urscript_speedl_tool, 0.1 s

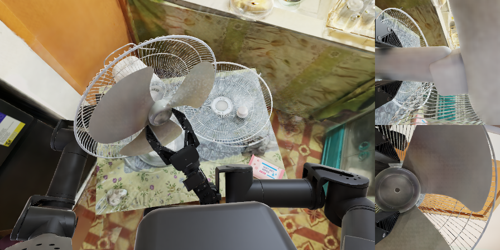R -73 530 226, -54 -24 81, 84 -17 51, 76. L -120 703 334, 96 17 23, 21 10 -97, 49. Camera 898, 0 94 35, 100 0 0

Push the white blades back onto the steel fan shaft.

speedl(in_tool([-0.005, -0.001, 0.006, 0.00, 0.00, 0.00]), a=5) # right
rq_move(152) # right
speedl(in_tool([0.000, 0.000, 0.000, 0.00, 0.00, 0.00]), a=5) # left
rq_move(205) # left
